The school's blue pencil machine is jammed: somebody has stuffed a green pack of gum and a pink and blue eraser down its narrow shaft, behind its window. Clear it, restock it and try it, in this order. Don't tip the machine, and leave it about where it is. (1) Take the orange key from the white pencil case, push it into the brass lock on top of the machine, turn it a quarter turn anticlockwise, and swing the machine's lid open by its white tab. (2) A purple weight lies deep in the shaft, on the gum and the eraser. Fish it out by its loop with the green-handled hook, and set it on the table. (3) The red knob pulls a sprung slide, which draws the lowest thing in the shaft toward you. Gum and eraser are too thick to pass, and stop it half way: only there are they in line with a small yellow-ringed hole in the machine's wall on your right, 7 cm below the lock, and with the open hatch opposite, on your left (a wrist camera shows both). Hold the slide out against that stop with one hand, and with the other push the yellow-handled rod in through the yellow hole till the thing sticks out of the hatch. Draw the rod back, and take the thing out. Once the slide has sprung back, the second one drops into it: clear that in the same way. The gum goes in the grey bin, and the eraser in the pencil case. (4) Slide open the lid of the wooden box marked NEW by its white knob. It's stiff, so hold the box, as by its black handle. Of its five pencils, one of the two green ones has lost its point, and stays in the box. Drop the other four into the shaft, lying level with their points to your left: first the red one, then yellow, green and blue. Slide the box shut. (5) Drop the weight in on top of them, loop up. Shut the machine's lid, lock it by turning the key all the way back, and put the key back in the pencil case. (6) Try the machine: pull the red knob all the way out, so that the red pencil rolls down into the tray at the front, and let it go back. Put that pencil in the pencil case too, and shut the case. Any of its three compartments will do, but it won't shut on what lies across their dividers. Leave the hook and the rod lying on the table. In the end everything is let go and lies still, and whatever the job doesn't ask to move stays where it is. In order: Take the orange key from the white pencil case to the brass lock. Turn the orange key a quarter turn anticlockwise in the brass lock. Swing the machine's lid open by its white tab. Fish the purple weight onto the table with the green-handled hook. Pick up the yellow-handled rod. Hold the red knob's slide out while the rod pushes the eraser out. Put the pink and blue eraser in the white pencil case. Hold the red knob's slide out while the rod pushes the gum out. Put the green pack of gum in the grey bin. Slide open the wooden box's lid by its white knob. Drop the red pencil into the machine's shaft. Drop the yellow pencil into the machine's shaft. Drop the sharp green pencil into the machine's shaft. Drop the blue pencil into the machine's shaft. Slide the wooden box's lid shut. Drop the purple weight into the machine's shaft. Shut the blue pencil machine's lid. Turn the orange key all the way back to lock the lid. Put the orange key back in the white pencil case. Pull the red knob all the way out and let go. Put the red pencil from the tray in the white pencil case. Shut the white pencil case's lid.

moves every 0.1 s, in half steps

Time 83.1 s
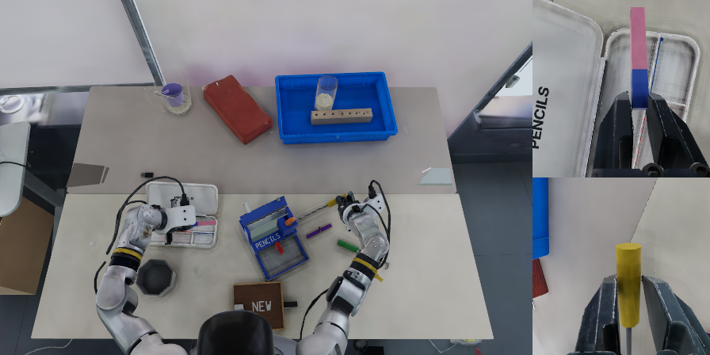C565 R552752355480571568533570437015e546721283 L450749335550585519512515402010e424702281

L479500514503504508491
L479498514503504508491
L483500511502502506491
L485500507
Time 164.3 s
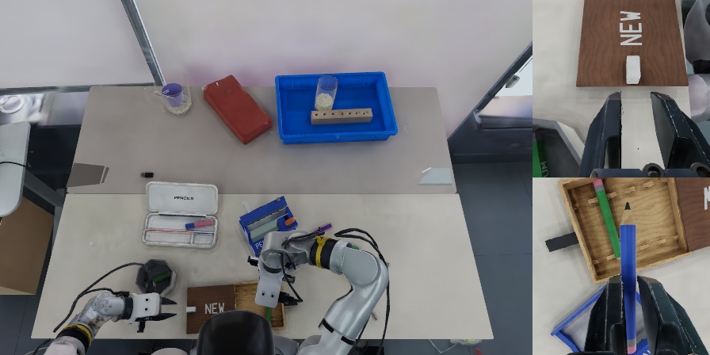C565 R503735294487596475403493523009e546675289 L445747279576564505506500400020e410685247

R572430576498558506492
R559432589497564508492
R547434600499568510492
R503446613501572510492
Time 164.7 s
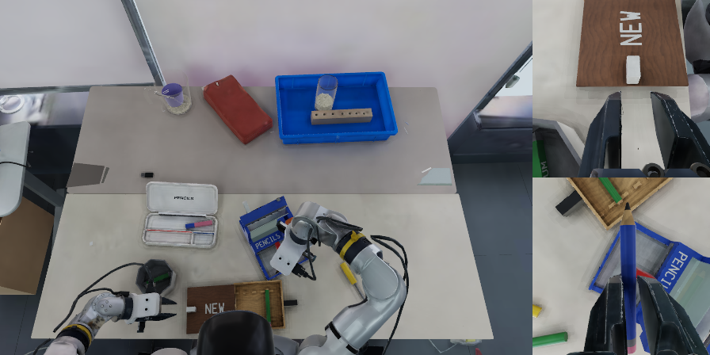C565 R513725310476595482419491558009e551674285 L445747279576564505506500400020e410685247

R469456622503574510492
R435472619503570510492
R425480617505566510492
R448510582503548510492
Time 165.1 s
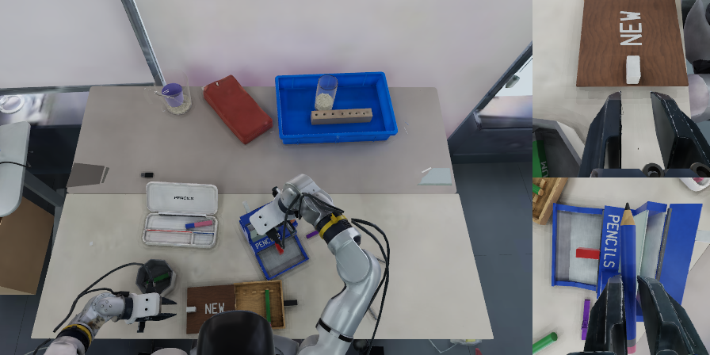C565 R503723328470595493445488583009e541675292 L445747279576564505506500400020e410685247

R472534552503532508492
R492536523504516506492
R493530514504506504492
R497518508
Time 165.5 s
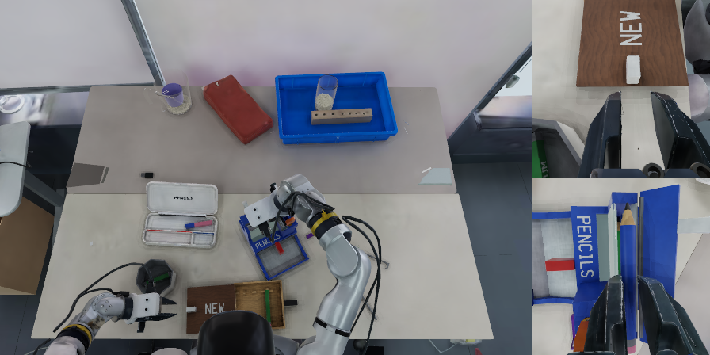C565 R501730332467594497454487588009e538678294 L445747279576564505506500400020e410685247

R498512504
R498506506
R500508504
R500504504
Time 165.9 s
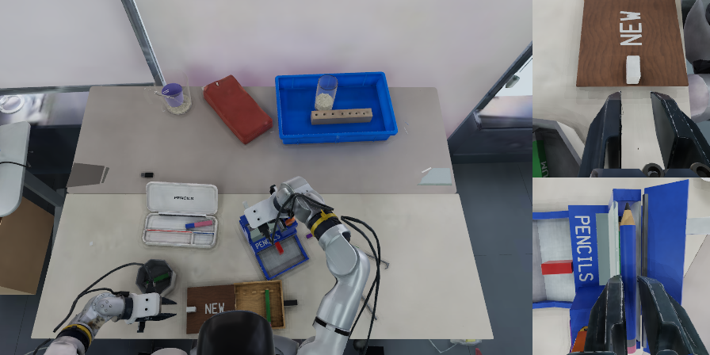C565 R501732332467594497454487588009e538680295 L445747279576564505506500400020e410685247

R500500504
R498496504
R498496504
R498496504
R498496504
R500496504
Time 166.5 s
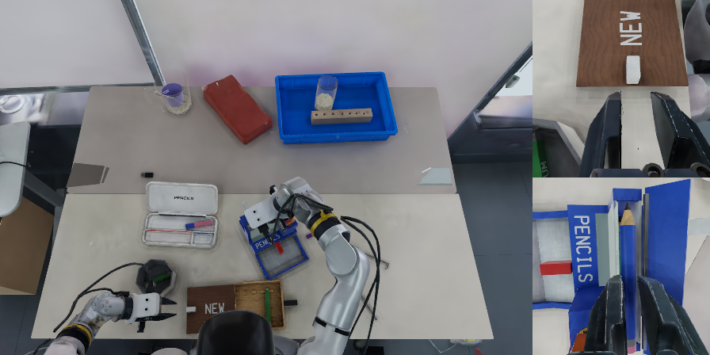C565 R500733333467594497454486588009e538680295 L445747279576564505506500400020e410685247

R500496504
R500496502
hold
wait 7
R500500500500500500514
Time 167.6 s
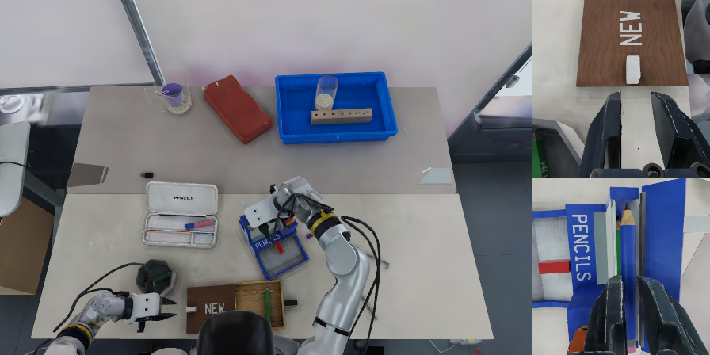C565 R501732333467594498454486588010e538680295 L445747279576564505506500400020e410685247

R500500500500500500512
R500500500500500500508
hold
hold
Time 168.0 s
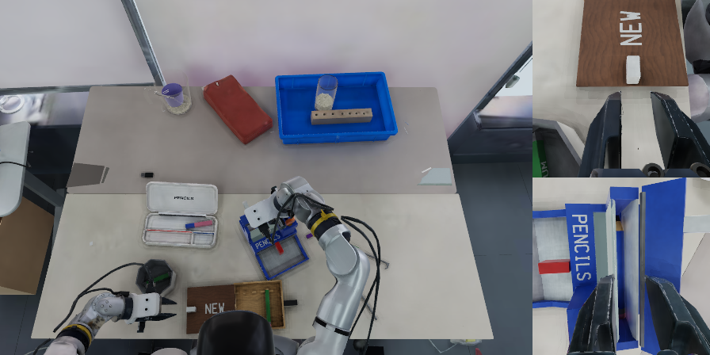C565 R501732333467594498454486588020e538679295 L445747279576564505506500400020e410685247

hold
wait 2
R510474501
R518446499
R532444478495504508500
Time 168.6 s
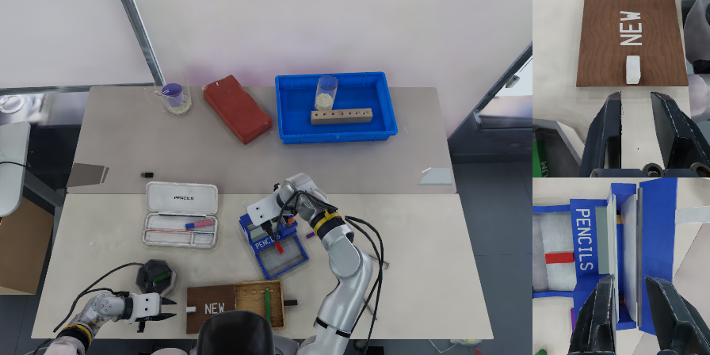C565 R503727333467594499455485588020e540677293 L445747279576564505506500400020e410685247

R538458455491508515500
R532476444489506515500
R523492436487506515500
R525504430487508517500
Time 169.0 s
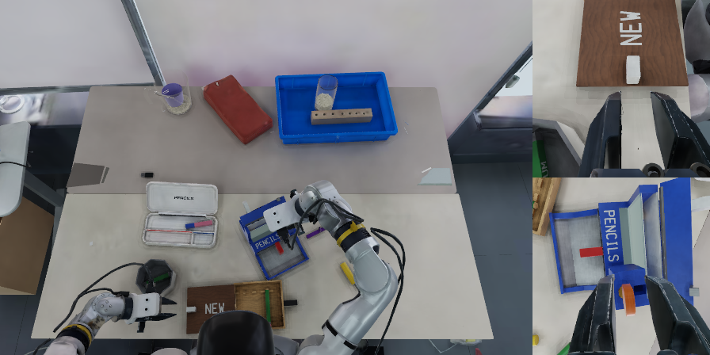C565 R511721325459591498462485591020e550674286 L445747279576564505506500400020e410685247

R532508420484510521500
R512510443489504515500
R508522444489504515500
R511536441487506517500
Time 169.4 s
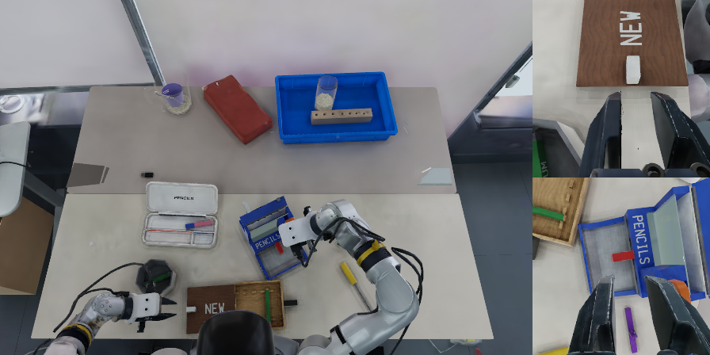C565 R516723315450586497469486594020e559675277 L445747279576564505506500400020e410685247

R520546427484510521500
R506534446487504515500
R504538450489504515500
R504550446487506515500
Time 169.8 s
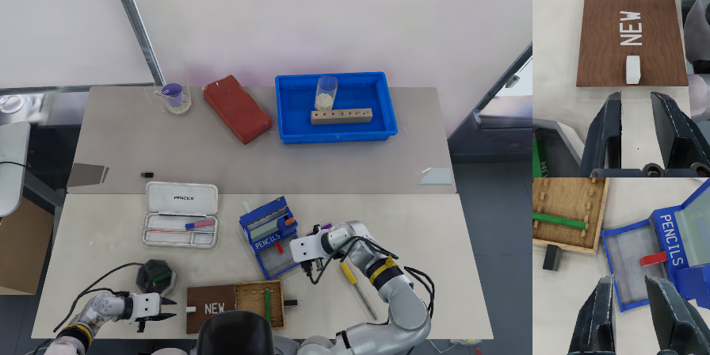C565 R518729307441581495476488596020e564678270 L445747279576564505506500400020e410685247

R511562435485510519500
R506544452491504513500
R506544452491504513500
R508550446489506515500
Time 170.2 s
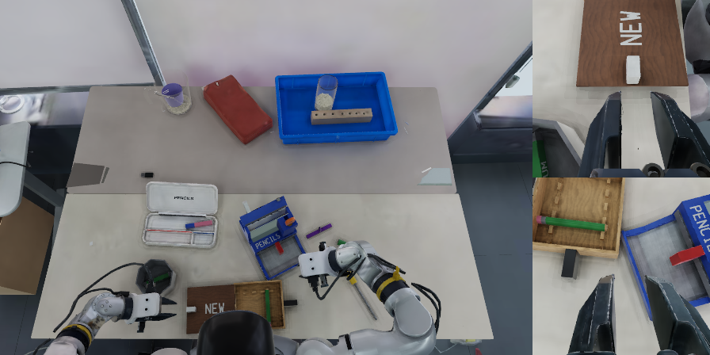C565 R521737299434575495483491598020e566681265 L445747279576564505506500400020e410685247

R511558437487508519500
R506542452489504515500
R505536460491504511500
R507532464491504509500
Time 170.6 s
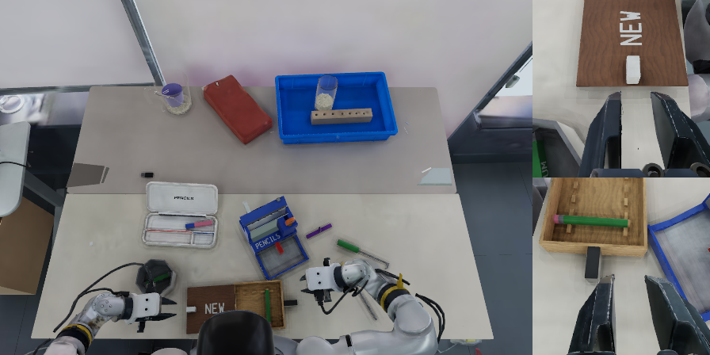C565 R522744292428569495487494599020e567683264 L445747279576564505506500400020e410685247

R507534460491504509500
R507528466491504509500
R504524468491502507500
R504520472493502508500
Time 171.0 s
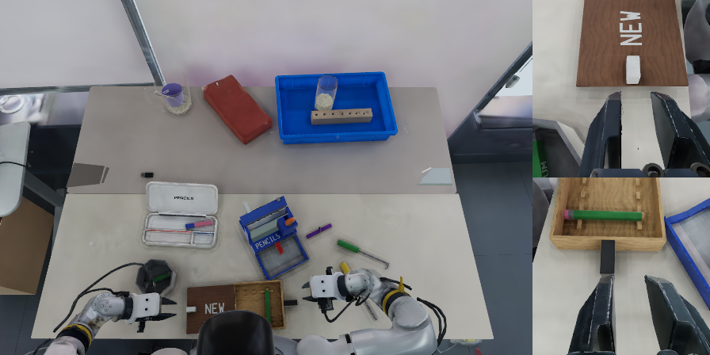C565 R523748288424565495490496599020e567685265 L445747279576564505506500400020e410685247

R502518474494502506500
R504518474492502505500
R504518474492502503500
R504518472492502505500
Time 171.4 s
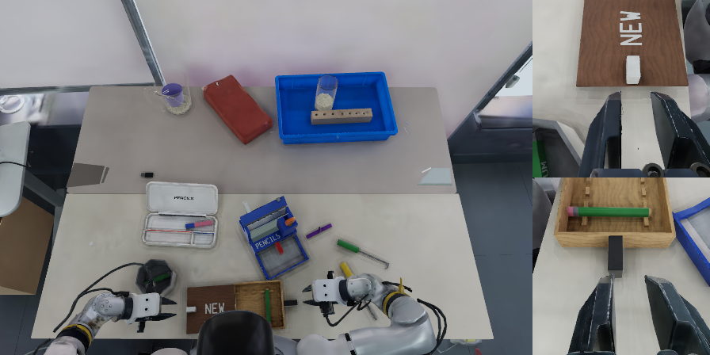C565 R524750287423563496491496600020e567686266 L445747279576564505506500400020e410685247

R502514476492502503500
R502510480492500501500
R501506484494500500500
R501506484494500500500
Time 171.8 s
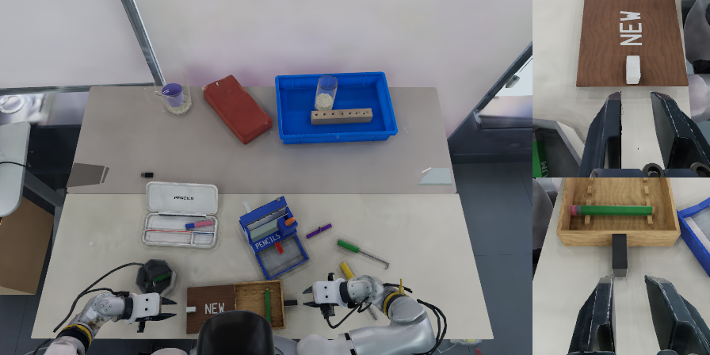C565 R524751286422562496492497600020e567686266 L445747279576564505506500400020e410685247

R501506484494500500500
R501506484494500502500
R499506486494500502500
R499502492
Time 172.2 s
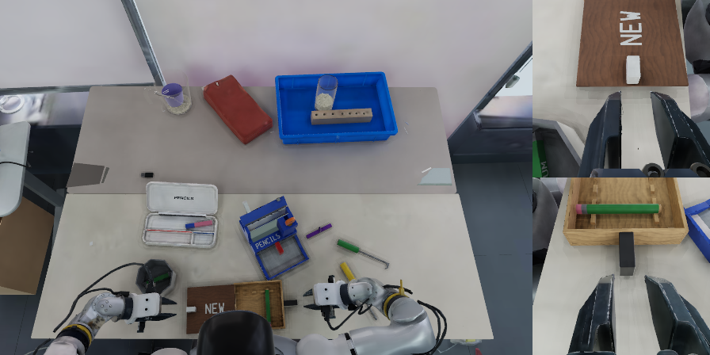C565 R524751284422562494492499600020e567687266 L445747279576564505506500400020e410686247

hold
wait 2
R484514499498502500506 L516512501500500498507
R472522498498502500506 L528522502500498498507
R470524498 L530526498
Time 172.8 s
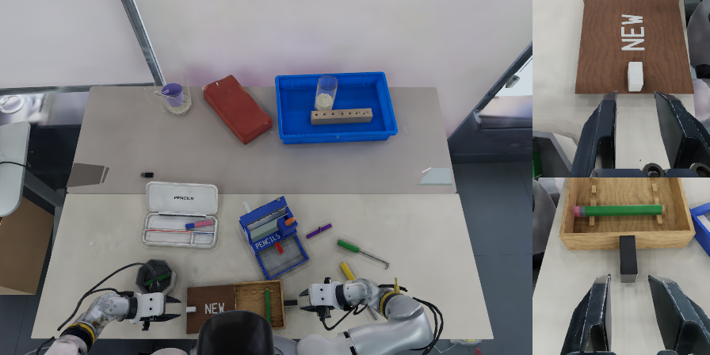C565 R521754284422562494493500600025e567688268 L448749279577563505507500400026e409687248

R476520498 L524522498
R478516498 L520520498
R480514498 L518516497
R482510501 L516514497
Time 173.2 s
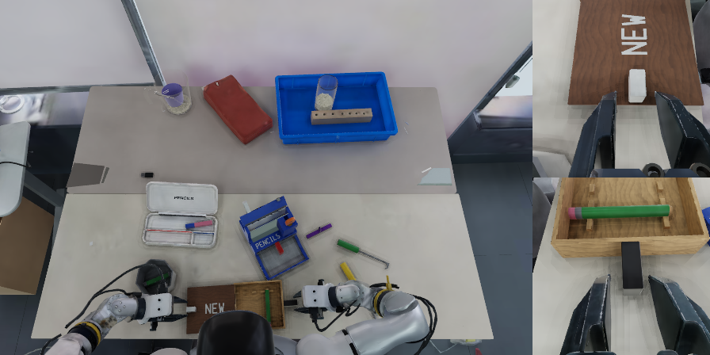C565 R518757283422562494493501600025e566690271 L451753280577564506507500400026e409689249

R486508501 L512510497
R486506501 L512510499
R486508499 L512510499
R484508501 L516512499
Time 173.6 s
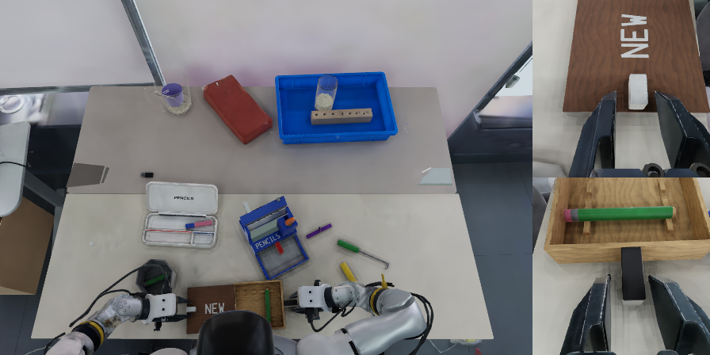C565 R515759283422562494493501600025e566691272 L453754280577564506507500400026e409691250

R488504501 L512508499
R492500501 L506504498
hold
hold
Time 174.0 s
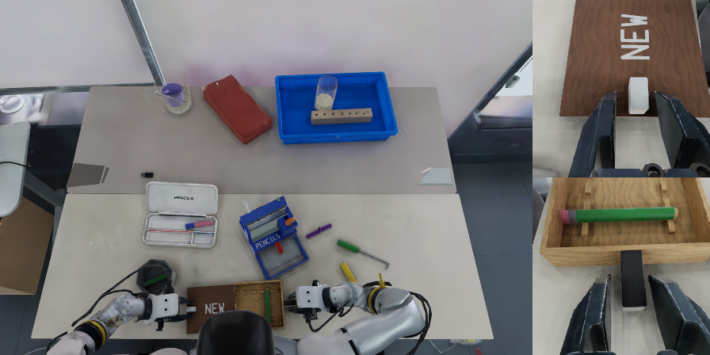C565 R515759283422562494493500600025e565692273 L454755280577564505507500400026e409691250

hold
hold
hold
hold
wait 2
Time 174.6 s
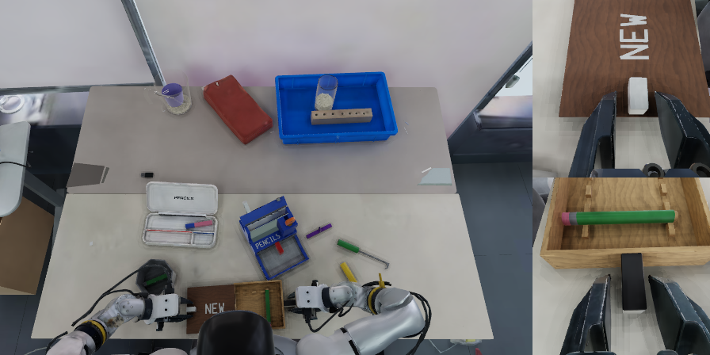C565 R514759283422562494493500600025e565692273 L454755279577564505507500400026e409691250

R500500500500500500475 L502500498498500500474
R500500500502500500475 L504500498498500500474
R500500500500500500488 L502502500500500500487
R500500500500500500487 L500502500500500500490
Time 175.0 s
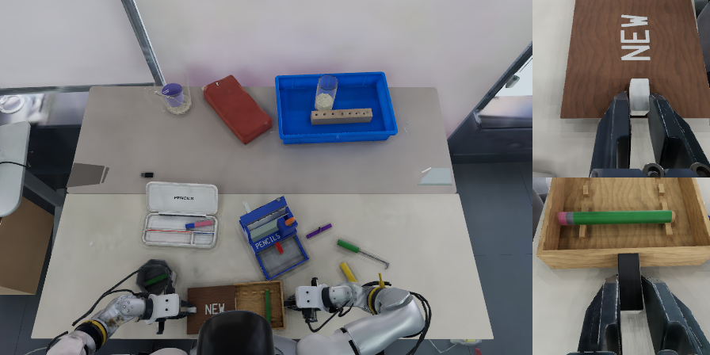C565 R514759284422562495493499600014e565692273 L454755279577564505506500400012e409692250

R500500498500500500487 L526500500500500500490
L550500502498500500490
L570500503
L572500503
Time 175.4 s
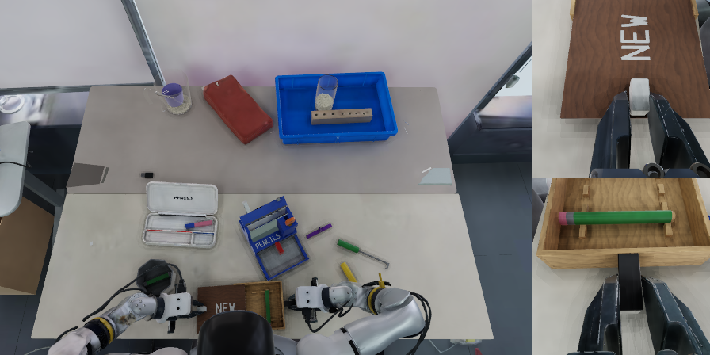C565 R514759284422562495493499600014e565692273 L462755280577564504506500400012e409693252

L574500502
L572500501
L546502499
L540502499
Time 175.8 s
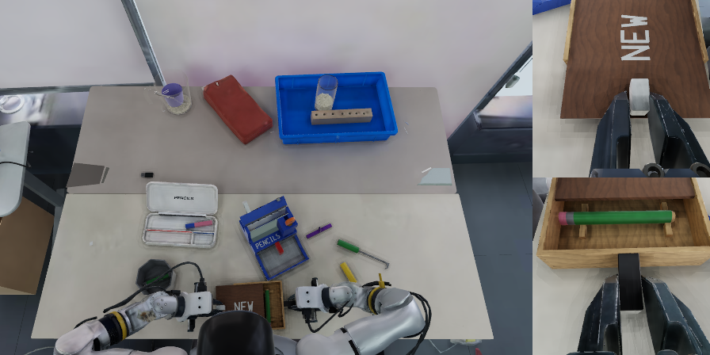C565 R514759284422562495493499600014e565692273 L473755281577564505506500400012e410697255

L538500501
L542500499
L526502500
L522502500
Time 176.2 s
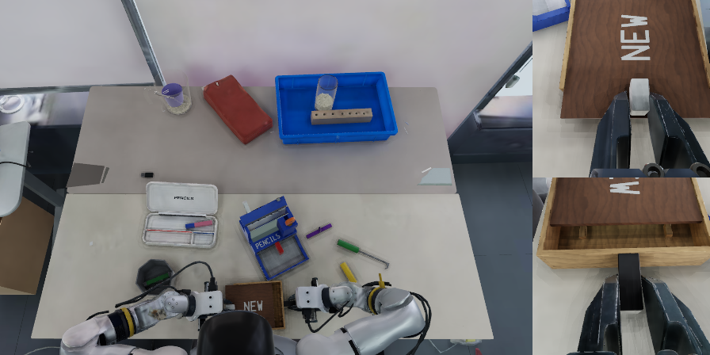C565 R514759284422562495493499600014e565692273 L479755281577564505506500400012e411701258

L520502500
L522500498
L518500499
L514502497
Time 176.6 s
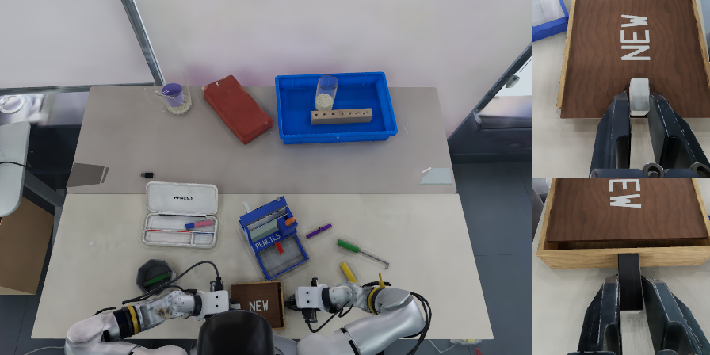C565 R514759284422562495493499600014e565692273 L483755281577564505506500400012e411703261

L514500499
L514500499
L514500497
L508500499
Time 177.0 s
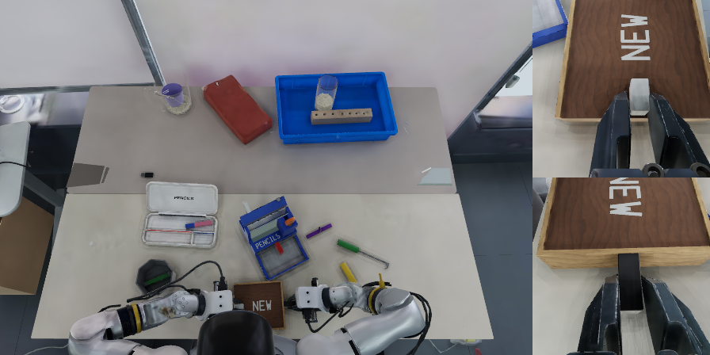C565 R514759284422562495493499600014e565692273 L485755281577564505506500400012e412704262

L506500498
L504500498
L504500498
L504500498
L504500498
L504500498
L504500498
R500500500500500500514 L504500498500500498516
R500500500500500500513 L504500498500500498516
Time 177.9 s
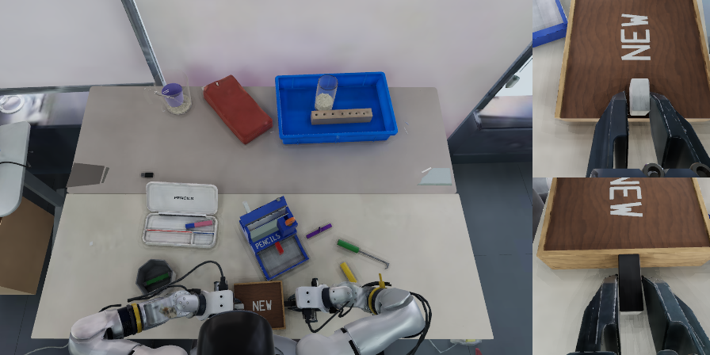C565 R514759283422562495493499600020e565692273 L485755281576564505506500400019e412704262

R500500502500500500510 L504500498500500498512
hold
R524484504 L482484499
R546468505 L462468497
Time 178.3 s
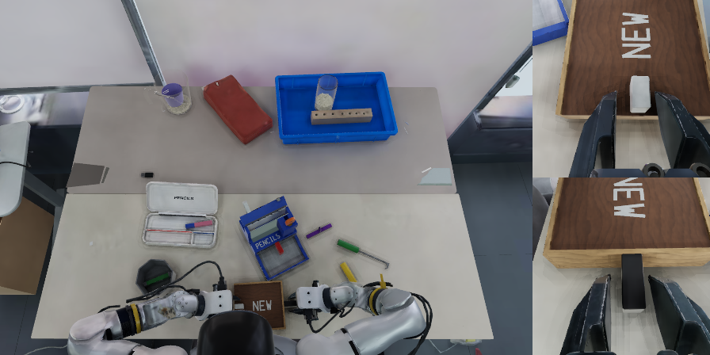C565 R516757283422562494492500600025e566691271 L483755282576565506507500400026e412703261

R558450532502524500500 L460450523493488489500
R556444554500544502500 L476440546484476477500
R552448580500566504500 L492440582475460464500
R545454590500574506500 L496444604469450460500
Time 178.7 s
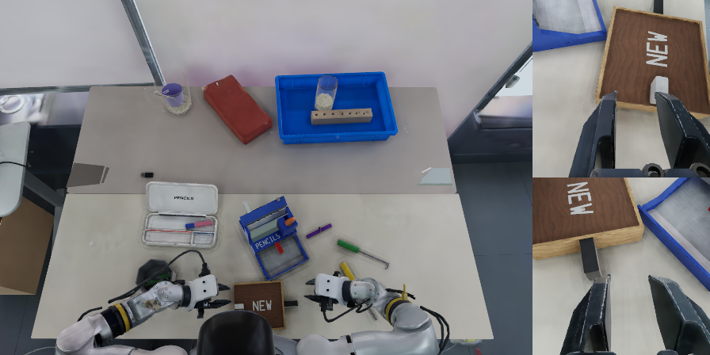C565 R526749293423562516518498598025e568685263 L479746290583555511521488403026e410697258

R544468602500580506500 L501446614467446457500
R550478608502582506500 L501446616467446455500
R552492612502584506500 L499446616467444457500
R556502613504586504500 L497446618465444457500
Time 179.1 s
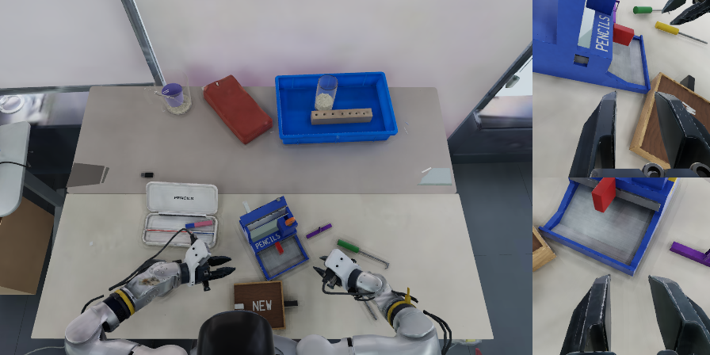C565 R534746310437560550562499579025e568684261 L480738308588537529543461419026e412701263

R554516612504584504500 L497444618465444457500
R556524611504584504500 L497444618467444455500
R543518573502558502500 L495444618467444457500e524540528
R533500541504532500500e502512504 L491442620467442457500e536568525
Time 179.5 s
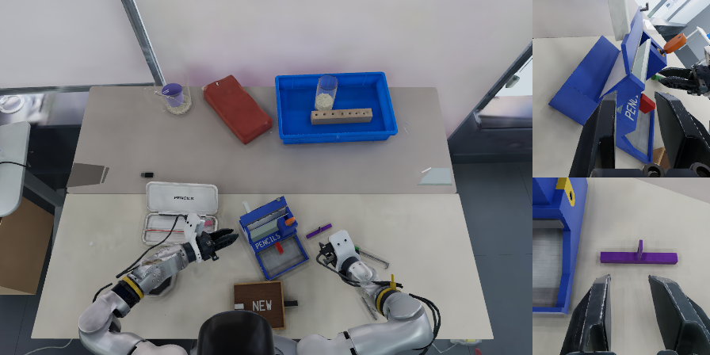C565 R540751324460559570587501549025e567687268 L482731327583525550552434446026e416707268

R517492517504512498500e505506490 L492454582480462470500
R507488515506504498500 L487462545495480486500
R503482518508500499500 L483476519504492498500
R505490510 L493482508
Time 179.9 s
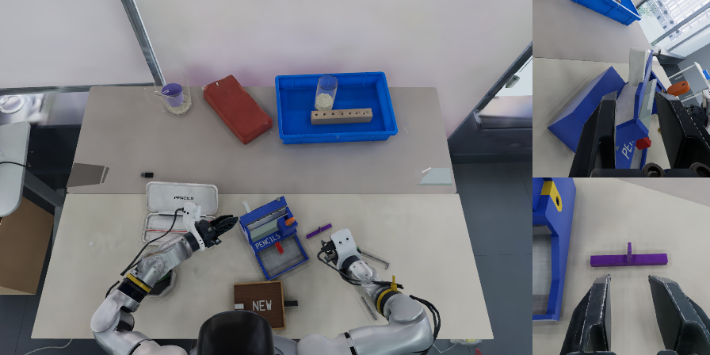C565 R541750326463559572589500545025e567688267 L481728334578522559553426458026e419713270

R506494506 L496486506
R502496504 L498486506
L498488504
L498492504
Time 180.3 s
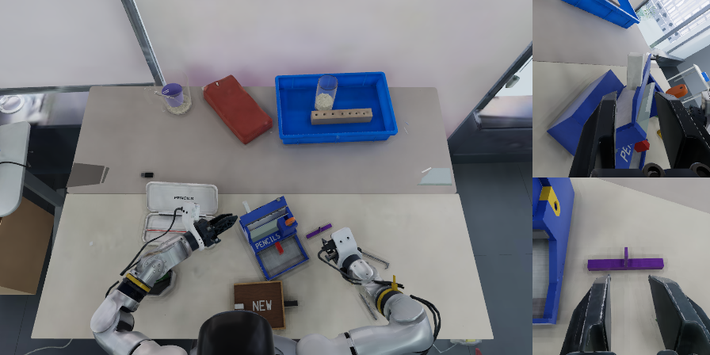C565 R541749326463558573589499546025e567688267 L481727335578521559552426457026e419713270

L500494502
hold
hold
hold
R495512514500502500492
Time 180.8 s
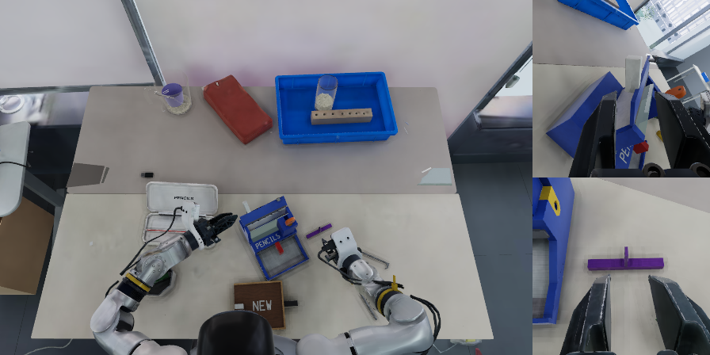C565 R541750327463558573589499546024e567688268 L481726335578520560552426457026e419712270

R488520525500502500492
R488522531500502500495
R492516529
R496512526
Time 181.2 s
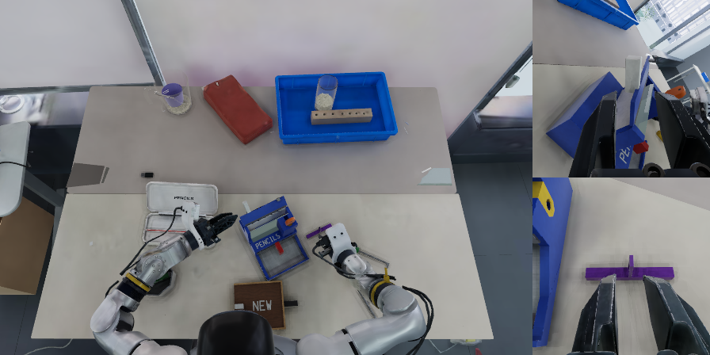C565 R539754331463558572588499547018e566691272 L481726335578520560552426457026e419712270

R494510522
R496508520
R497508516
R497506516
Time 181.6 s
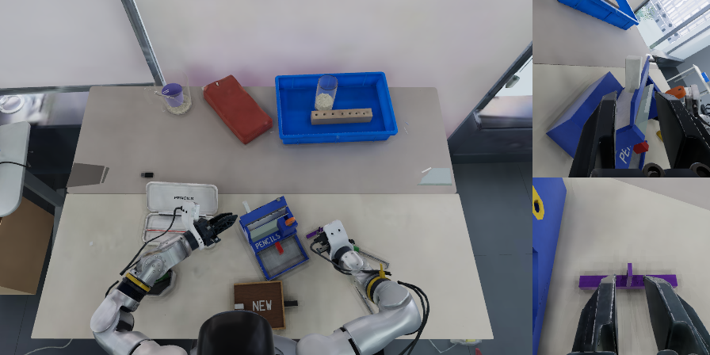C565 R538756333463559572589499546018e564693275 L481726335578520560552426457026e419712270

R495506516
R495506518
R495504512
R497500508
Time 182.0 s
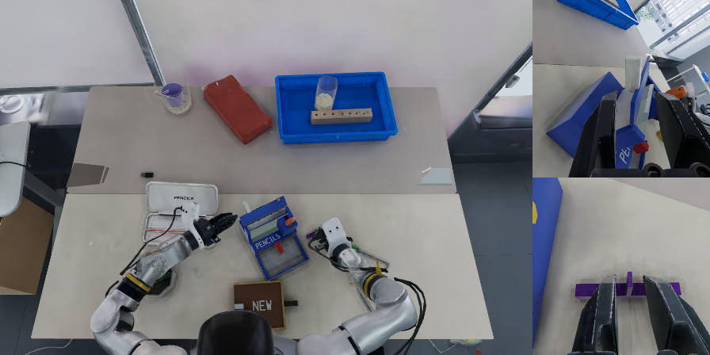C565 R537757335463558572589498546018e563695276 L481726335578520560552426457026e419712270

R500498504
R500498504
R500498504
R500498504
